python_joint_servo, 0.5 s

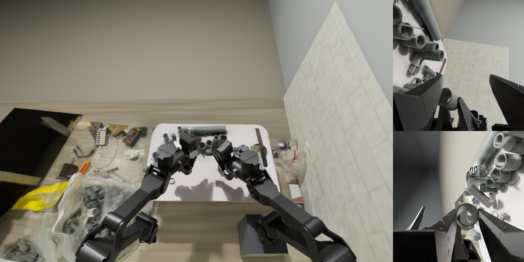R joints 29 58 21 18 -14 83, 273 -33 152, 69 65 -32, -20 -25 -95, 23. L joints -26 62 26 19 16 -91, 296 32 174, 70 -65 -28, 27 -12 96, 57. Camera -114 30 914, 54 1 -84, 0 -100 -2
right.servo_j([0.503, 1.016, 0.370, 0.310, -0.240, 1.445])
right.gripper.move(0.023)
left.servo_j([-0.457, 1.085, 0.451, 0.340, 0.280, -1.583])
left.gripper.move(0.057)

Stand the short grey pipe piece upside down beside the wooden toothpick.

right.servo_j([0.472, 0.953, 0.330, 0.345, -0.264, 1.599])
right.gripper.move(0.019)
left.servo_j([-0.472, 1.082, 0.432, 0.366, 0.274, -1.615])
